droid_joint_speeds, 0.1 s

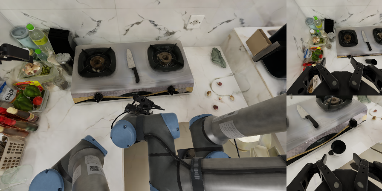R joints -3 -78 -135 -74 58 120, 284 -54 127, 51 -29 -81, -49 -87 0, 87. L joints -48 -55 -111 -84 72 38, 379 355 418, 45 -1 -89, -1 -100 1, 88. Camera 75 -1 754, 42 -8 -91, -9 -99 5

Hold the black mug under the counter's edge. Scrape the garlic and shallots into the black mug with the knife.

[0.00, 0.00, 0.00, 0.00, 0.00, 0.00, 0.00, -0.69, -0.51, 0.12, 0.26, 0.28, -0.73, 0.00]
